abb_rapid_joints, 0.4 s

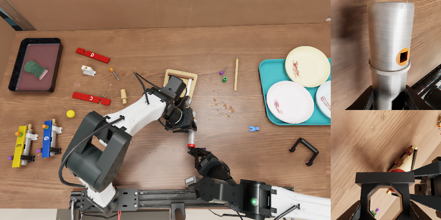R joints 80 48 13 -16 40 -77, 145 -67 94, 72 35 -60, 29 62 72, 42. L joints -34 110 66 -37 40 -34, 236 -43 67, -27 -60 -75, 2 -79 62, 28. Camera 63 38 795, 33 2 -95, -2 -100 -3
T_ROB_R: MoveAbsJ [79.5,47.9,13.1,-16.3,39.9,-76.7], vmax, fine, tool0;
T_ROB_R: g_MoveTo 41.9;
T_ROB_L: MoveAbsJ [-34.2,110.1,66.2,-37.2,39.7,-33.7], vmax, fine, tool0;
T_ROB_L: g_MoveTo 27.5;

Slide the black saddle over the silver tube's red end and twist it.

T_ROB_R: MoveAbsJ [79.7,48.0,13.7,-16.3,40.2,-76.6], vmax, fine, tool0;
T_ROB_R: g_MoveTo 0.0;
T_ROB_L: MoveAbsJ [-36.4,111.7,70.2,-36.6,42.1,-31.7], vmax, fine, tool0;
T_ROB_L: g_MoveTo 0.0;
